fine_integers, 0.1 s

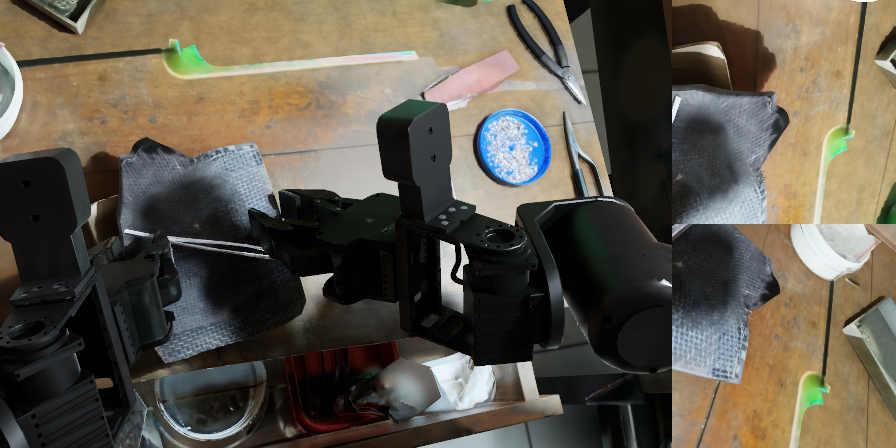R 308 19 73, 49 51 -71, 40 -85 -34, 31. L 292 138 73, 51 -33 -80, -7 -94 34, 30. Camera 178 178 730, 17 -30 -94, -18 -95 27
30778,1864,7289,-25070,-3946,-8365,3052,29170,13834,7258,26812,415,7493,3026

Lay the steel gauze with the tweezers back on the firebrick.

29658,3333,7480,-24904,-3939,-8198,2926,28460,14239,7543,26697,379,7472,2908
